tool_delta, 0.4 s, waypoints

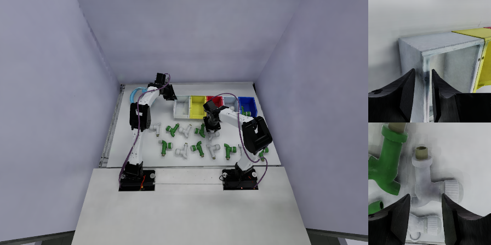R 185 913 483, -4 97 23, 98 -2 22, 42. L -70 886 747, 49 74 46, 84 -54 -2, 22. Camera 965, 0 86 52, 100 0 0

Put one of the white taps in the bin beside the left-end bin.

R522496532502507501501 L500500500500500500481
